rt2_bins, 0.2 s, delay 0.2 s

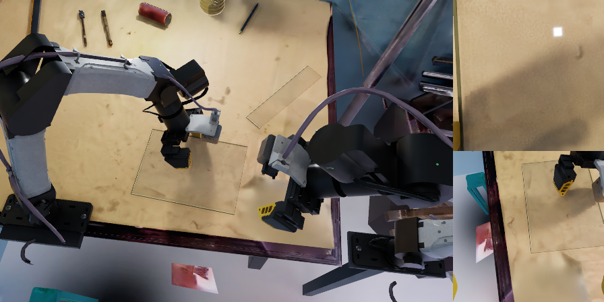R 38 -85 249, 12 69 -71, 98 -18 0, 93. L 202 94 23, -22 -33 -92, -98 9 20, 94. Camera -193 -21 820, 45 3 -89, 11 -99 2

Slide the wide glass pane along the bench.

0 128 128 128 128 128 128 1 119 127 128 128 128 126 0
